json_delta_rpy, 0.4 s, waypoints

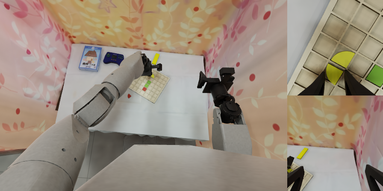R 442 -248 351, 92 -1 -38, -1 -100 0, 89. L 595 20 21, 3 -29 -96, -100 4 -4, 28. Base. Head 0 74. Camera 159 59 942, 28 0 -96, 1 -100 0

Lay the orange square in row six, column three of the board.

{"right": {"position": {"x": 0.0, "y": 0.0, "z": -0.1}}, "left": {"position": {"x": -2.1, "y": -3.4, "z": 6.1}, "rotation": {"roll": 0.0, "pitch": 0.2, "yaw": -0.2}, "grip": 0.32}, "head": {"pan": 0.0, "tilt": -0.1}}
